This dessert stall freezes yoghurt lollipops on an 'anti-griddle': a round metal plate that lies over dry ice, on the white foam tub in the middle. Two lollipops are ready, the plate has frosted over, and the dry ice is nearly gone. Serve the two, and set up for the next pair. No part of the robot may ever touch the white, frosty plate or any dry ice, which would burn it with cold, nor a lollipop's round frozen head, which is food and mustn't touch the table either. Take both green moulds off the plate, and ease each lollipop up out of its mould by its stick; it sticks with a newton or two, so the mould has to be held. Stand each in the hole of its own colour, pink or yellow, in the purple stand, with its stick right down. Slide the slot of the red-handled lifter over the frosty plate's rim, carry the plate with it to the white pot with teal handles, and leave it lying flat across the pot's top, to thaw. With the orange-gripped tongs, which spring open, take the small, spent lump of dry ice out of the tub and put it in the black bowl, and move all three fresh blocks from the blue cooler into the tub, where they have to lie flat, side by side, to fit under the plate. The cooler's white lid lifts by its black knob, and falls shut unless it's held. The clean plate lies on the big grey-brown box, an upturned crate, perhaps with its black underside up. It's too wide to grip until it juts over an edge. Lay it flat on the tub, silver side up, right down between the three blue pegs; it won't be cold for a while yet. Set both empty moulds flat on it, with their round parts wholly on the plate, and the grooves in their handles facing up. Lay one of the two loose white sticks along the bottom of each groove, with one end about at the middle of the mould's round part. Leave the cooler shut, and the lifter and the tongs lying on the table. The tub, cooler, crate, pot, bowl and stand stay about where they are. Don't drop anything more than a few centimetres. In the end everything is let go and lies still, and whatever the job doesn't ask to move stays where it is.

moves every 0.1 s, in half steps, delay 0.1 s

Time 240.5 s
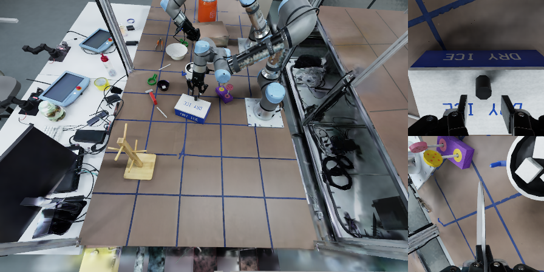C562 R499692536572567482444571542005 L495722445491597477594500465042

R353612463429542458496
R373596476443538468496
R406574487459530477496
R436550496476520487496
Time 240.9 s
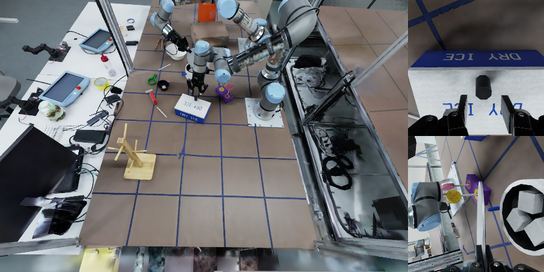C562 R482705530578542453466591524005 L495722445491597477594500465042

R462532499486512492496
R478518503494508496496
R488512504496504498496
R494508504
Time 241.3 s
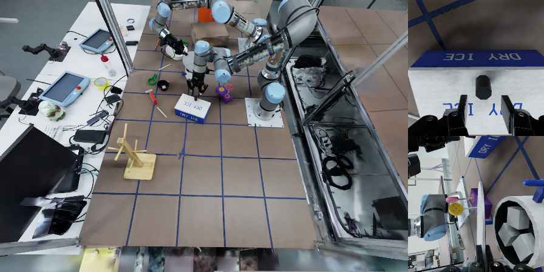C562 R476710529576535445471594518005 L495722445491597477594500465042

R496506504
R496504504
R498504504
hold
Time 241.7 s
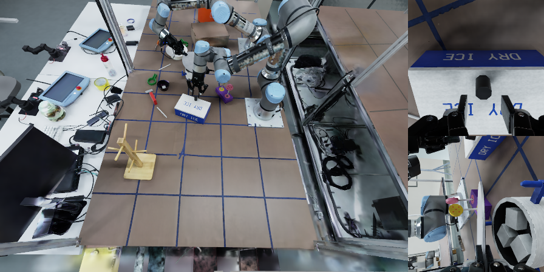C562 R475710530576534444471594518005 L495722445491597477594500465042

hold
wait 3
R502510500
R502520500
R502528500
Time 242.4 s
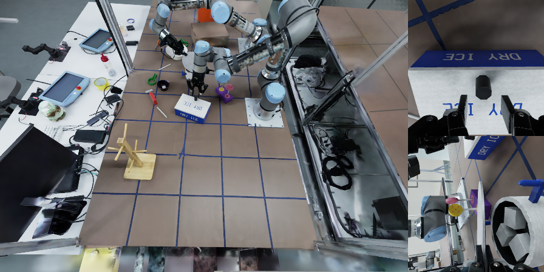C562 R475711530576534444471594518005 L495722445491597477594500465042

R502532500
R500532498
R500530498
R500528498
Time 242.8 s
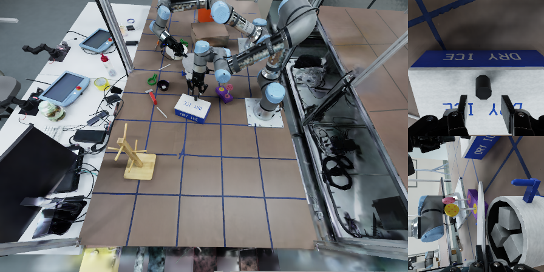C562 R475714530576534444471594518005 L495722445491597477594500465042

R500526500
R500518500
R500512500
R500508500500500498522
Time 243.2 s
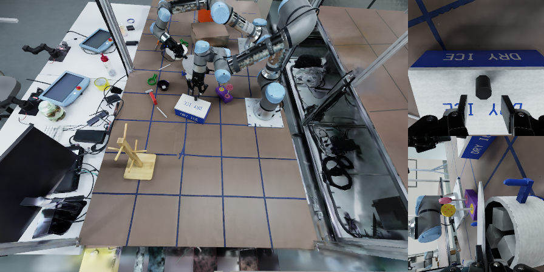C562 R475717530576534444471594518005 L495722445491597477594500465042

R500504500500500498522
R500502500500500498522
R500500500500500500522
R498508500502500504514
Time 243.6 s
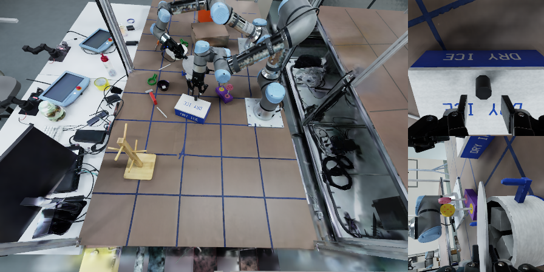C562 R475718530576533444472594518020 L495722445491597477594500465042

R498516500504500506500
R496524502506500508500
R496526502508500510500
R496528502508500512500
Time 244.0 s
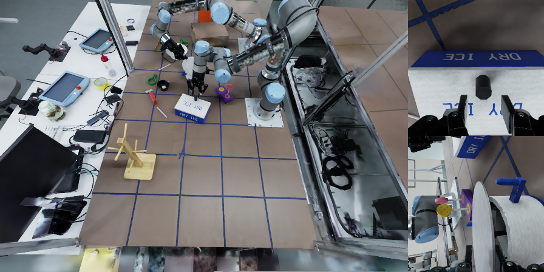C562 R475720531576535445471594519027 L495722445491597477594500465042

R498528500508500512500
R498530500508500514500
R500530498508500514500
R500530498508500514500
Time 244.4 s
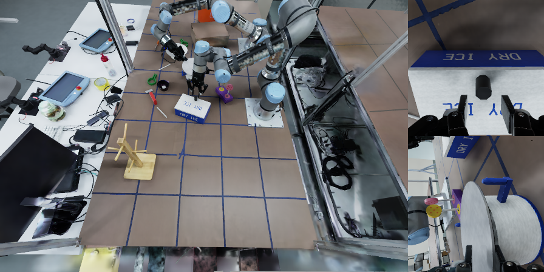C562 R474724531574540446467592522027 L495722445491597477594500465042

R502530496508500512500
R502530496508500512500
R502530496508498512500
R502520496506498510500
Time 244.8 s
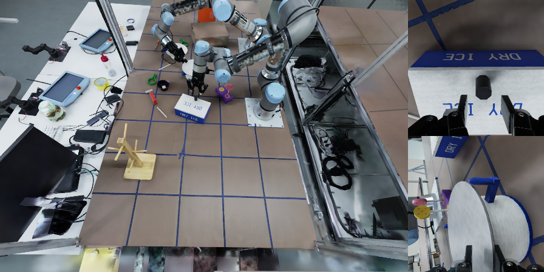C562 R474729531571546447462589526027 L495722445491597477594500465042

R504512496504498506500
R498500500
R492492504
R486486508
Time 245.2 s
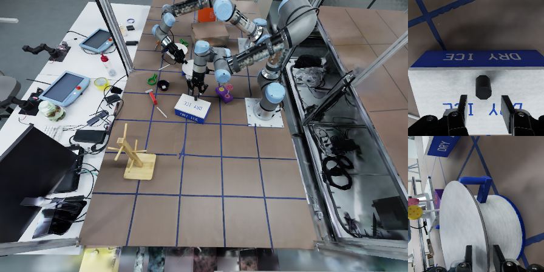C562 R474731532570549448460587527027 L495722445491597477594500465042

R480482513
R476484515
R475482519
R477478517
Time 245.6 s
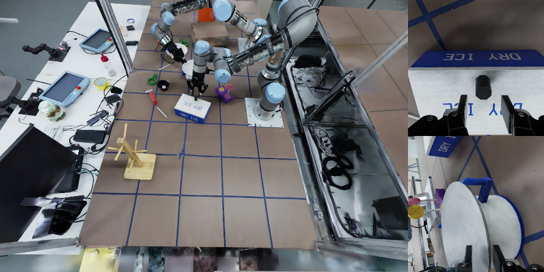C562 R472729533570549449459587527027 L495722445491597477594500465042

R479474517
R482468513
R486462510
R488456508
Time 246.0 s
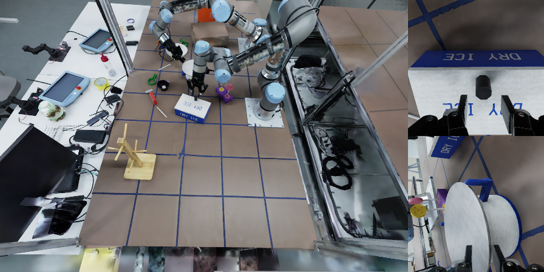C562 R469726535570549449459587527027 L495722445491597477594500465042

R490452508
R492452506
R494462504
R496474504
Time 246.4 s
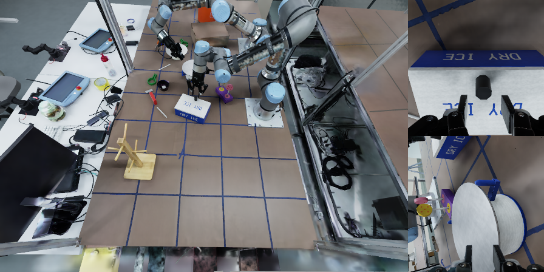C562 R468721535570549449459587527027 L495722445491597477594500465042

R498484502
R498492502
R500496502
hold
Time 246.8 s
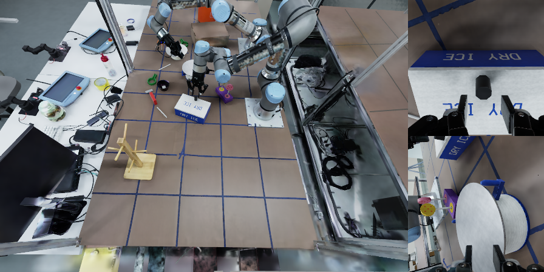C562 R468718536570549449459587527027 L495722445491597477594500465042

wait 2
R498500504500500504500
R495504520496496512500
R485508546493490524500
R478514577489482538500
R472522611486474552500
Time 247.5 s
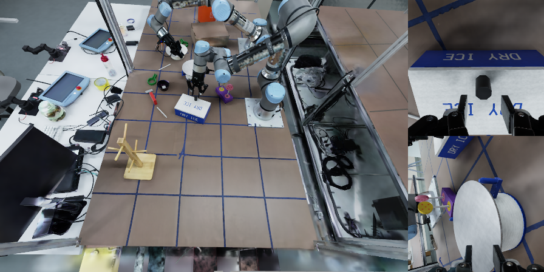C562 R467719538569551449455586526027 L495722445491597477594500465042

R465526641484466567500
R461530669484458577500
R460532691487450584500
R463530711493446588500
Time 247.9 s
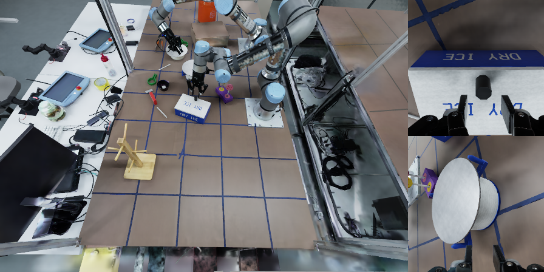C562 R463722554561565454432572513027 L495722445491597477594500465042

R465528723499440590500
R473522729505438588500
R481516731511438584500
R489508724517438578500
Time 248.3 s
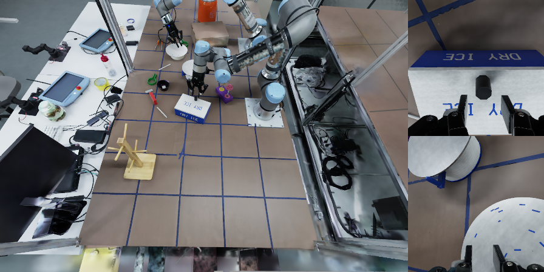C562 R459726580542583465410543492027 L495722445491597477594500465042

R499502712522442569500
R506496692524448561500
R511492668524454551500
R512490636521464539500
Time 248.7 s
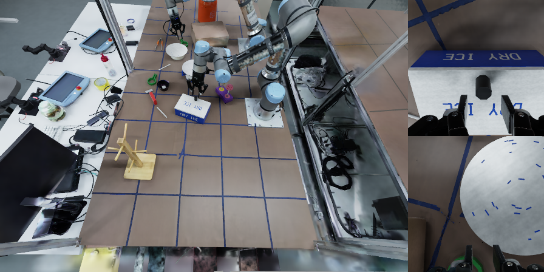C562 R458727606522595479405516472027 L495722445491597477594500465042

R511490600517474527500
R508494564513484518500
R505496536508490510500
R503498518504494506500
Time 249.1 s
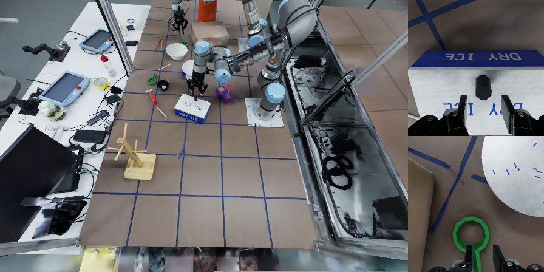C562 R459726619511599489408506461027 L495722445491597477594500465042

R502498508
R500498504
hold
hold
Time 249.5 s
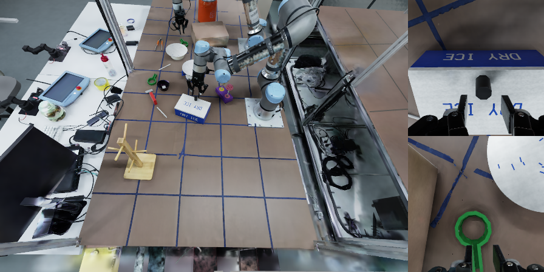C562 R460726621509599490409505459027 L495722445491597477594500465042

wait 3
R498512506502500502500
R495540524504496506500
R491574546510490512500
R492604566515484516500
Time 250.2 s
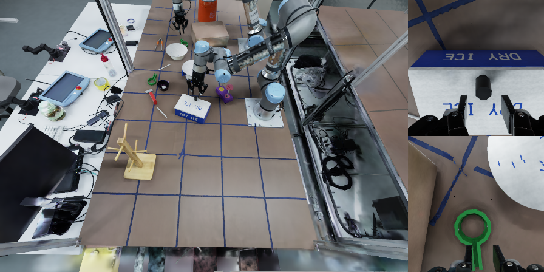C562 R459727622508599491409504459027 L495722445491597477594500465042

R494618574517482515500
R498604566514484514500
R501576546510488510500
R503548528506492506500
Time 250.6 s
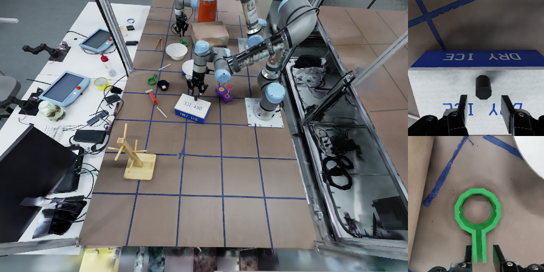C562 R458738630502600498412500453027 L495722445491597477594500465042

R502528514504496502500
R502516506
R502510504
R502508502
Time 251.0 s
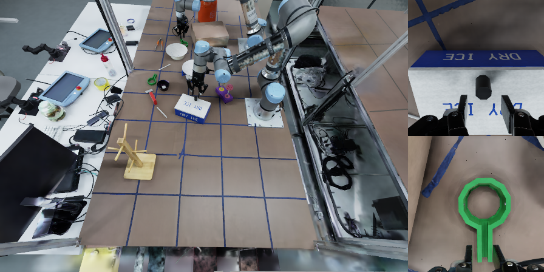C562 R458742632500600500413500451027 L495722445491597477594500465042

R502506500
R500504500
hold
hold
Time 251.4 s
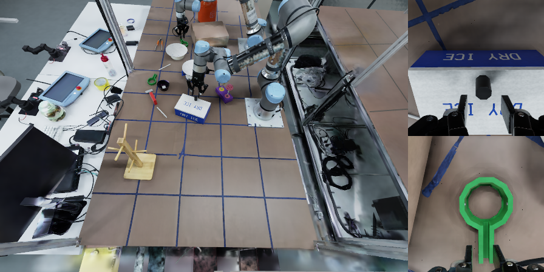C562 R459743633500600500413500451027 L495722445491597477594500465042

hold
hold
hold
R494504496500500500514
R490512494500500500514
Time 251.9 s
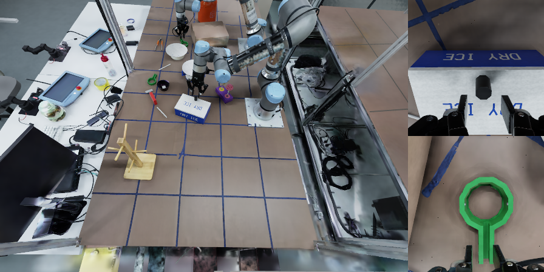C562 R459743633500600500413500451027 L495722445491597477594500465042

R490514494500500500514
R492520494500500500514
R494522494500500502506
R496524494
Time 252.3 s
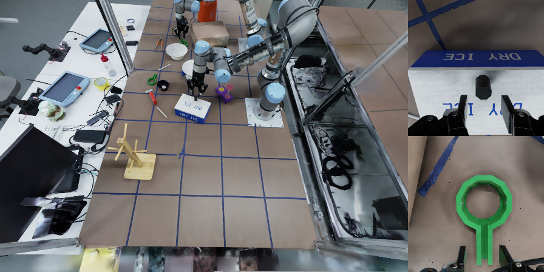C562 R458745633501600500413501451041 L495722445491597477594500465042

R498520496
R500522494
R502522494
R502522496
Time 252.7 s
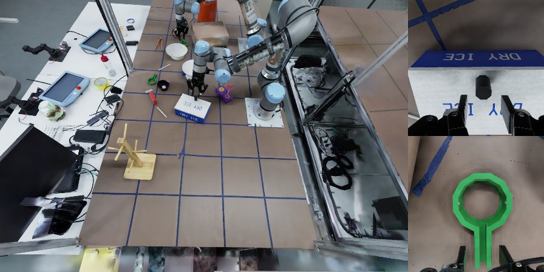C562 R457747633500600500413500451041 L495722445491597477594500465042

R502522496
R502520496
R502518496
R502514496
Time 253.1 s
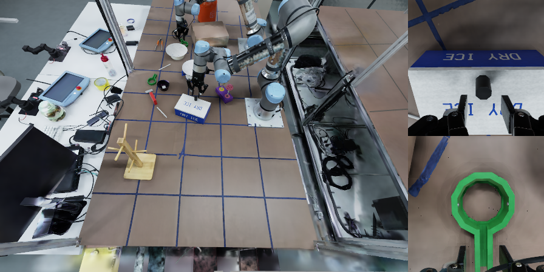C562 R457749633500600500413500451041 L495722445491597477594500465042

R502510496
R502506496500498500460
R502504496500498500460
R500502496500500500460
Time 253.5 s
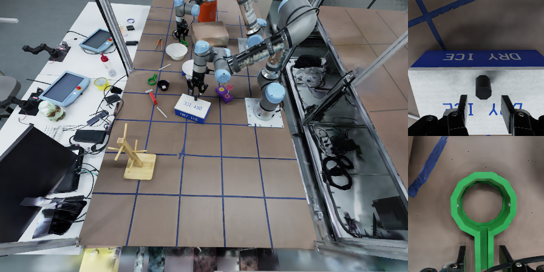C562 R457751633500600500413500451041 L495722445491597477594500465042

R500502496
R500500496500500500470
R500500498500500500480
R500492498500500498480
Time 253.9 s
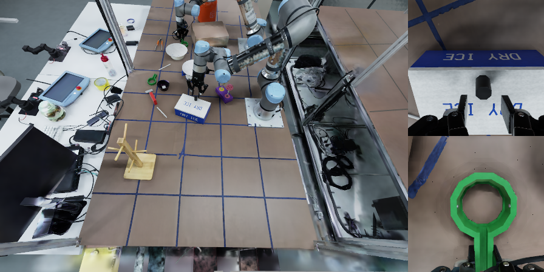C562 R457751632500600500413500451021 L495722445491597477594500465042

R500484500500500498480
R500478500
R500470502
R498472502
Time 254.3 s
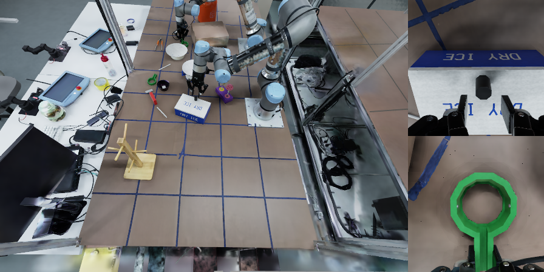C562 R458750632501600500413501451021 L495722445491597477594500465042

R498476502
R496484502
R496488504
R496490504
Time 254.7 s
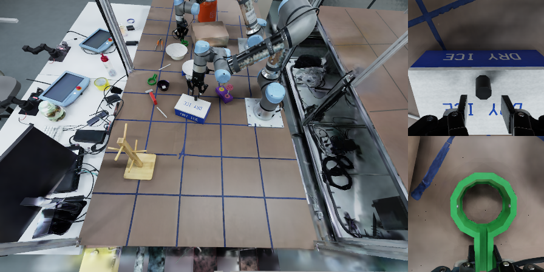C562 R458748632501600500413501451021 L495722445491597477594500465042

R498494502
hold
hold
hold
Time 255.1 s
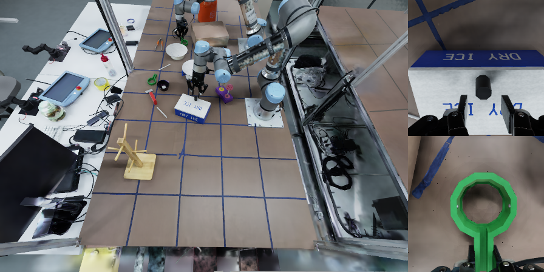C562 R457747632501600500413501451021 L495722445491597477594500465042

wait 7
R498472502
R496404502
R498334502
R498310502
R500344500
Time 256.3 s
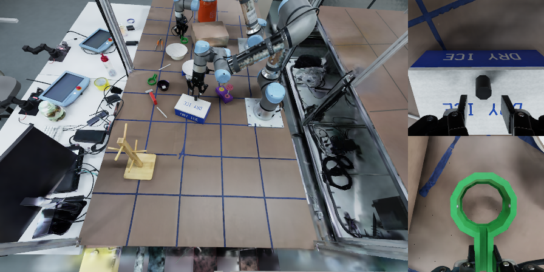C562 R457739632501600500413501451021 L495722445491597477594500465042

R502392500
R502438500
R500466500
R500484500
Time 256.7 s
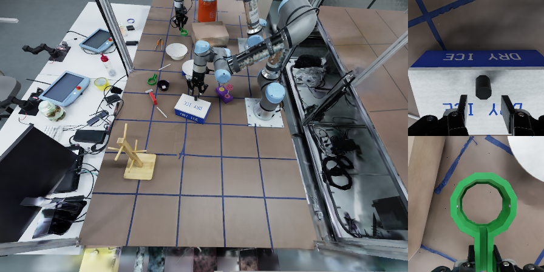C562 R457724632501600500413501451021 L495722445491597477594500465042

R498496500
R498504502
R498510502
R500510502
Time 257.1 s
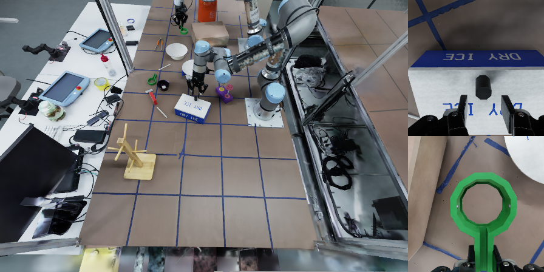C562 R457721632501600500413501451021 L495722445491597477594500465042

R500510502
R500512500
R502510500
R502506498
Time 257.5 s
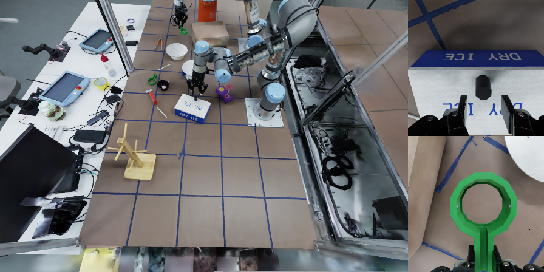C562 R457722632500600500413500451021 L495722445491597477594500465042

hold
hold
hold
hold
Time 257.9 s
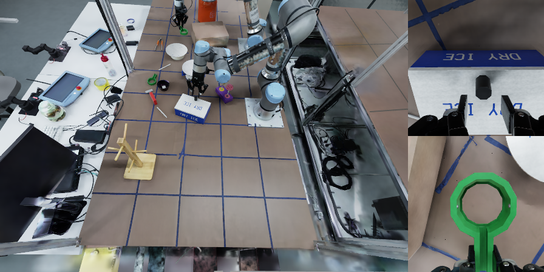C562 R457723632501600500413501451021 L495722445491597477594500465042

R499498476500496500490
R499498414500484500490
R502498324500466500490
R517498223500444502490
R518498255500450502490
R544498196500438500490
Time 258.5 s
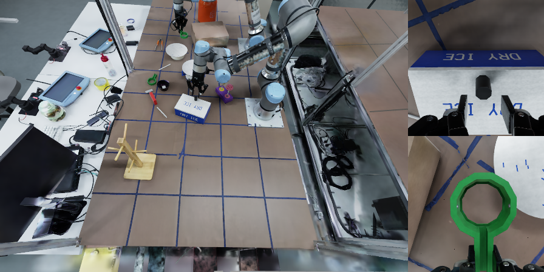C562 R457723615501600500419501441021 L495722445491597477594500465042

R539496271500454502490
R569496218500442500490
R559496284500456500490
R590496239500446500490
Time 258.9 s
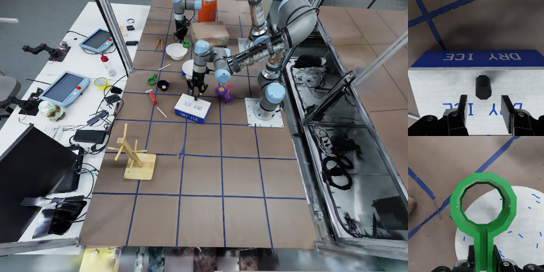C562 R462723583501600500434500425021 L495722445491597477594500465042

R574496302500458500490
R599496275500450502490
R611496278500450502490
R604496307500456502490
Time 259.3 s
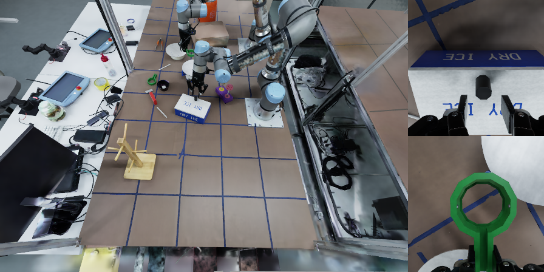C562 R472723556501600500450501413021 L495722445491597477594500465042

R579496359500468502490
R551496412500480500490
R528496453500490500490
R513496476
